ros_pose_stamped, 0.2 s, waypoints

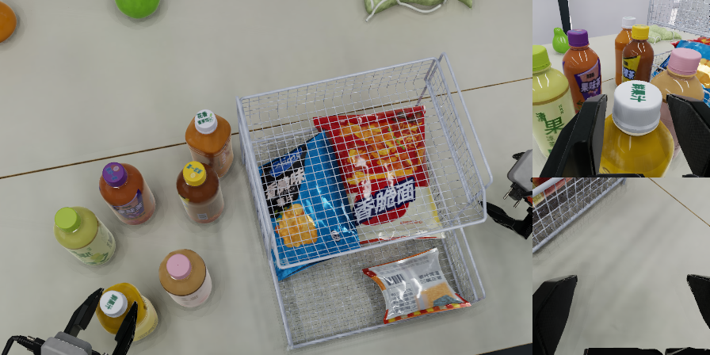R 316 -343 62, 66 34 -67, 60 -77 21, 82. L 246 213 157, 82 -56 -11, -56 -83 2, 43. Camera 90 60 942, 33 -7 -94, -22 -98 0
right_pose: {position: {x: 0.3159, y: -0.3430, z: 0.0619}, orientation: {x: -0.850, y: -0.334, z: -0.406, w: 0.039}}
right_gripper: {position: 0.0818}
left_pose: {position: {x: 0.2463, y: 0.2131, z: 0.1566}, orientation: {x: 0.715, y: -0.210, z: 0.635, w: 0.203}}
left_gripper: {position: 0.0429}

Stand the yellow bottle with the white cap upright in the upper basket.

left_pose: {position: {x: 0.2491, y: 0.2121, z: 0.1556}, orientation: {x: 0.716, y: -0.214, z: 0.635, w: 0.199}}
left_gripper: {position: 0.0000}
